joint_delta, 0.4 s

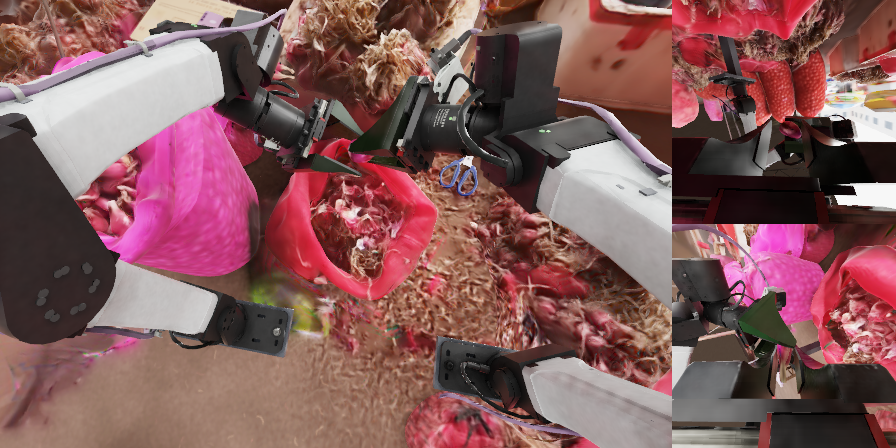R joints 23 85 51 -5 -42 50, 281 34 478, 27 84 -47, 4 -50 -87, 24. L joints -7 96 65 -55 50 -82, 273 45 465, -4 -77 -64, 96 -20 18, 46. Camera 59 4 871, 26 13 -96, 17 -98 -8

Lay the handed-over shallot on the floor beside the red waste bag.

R417444506349457407476 L515454563398407472494
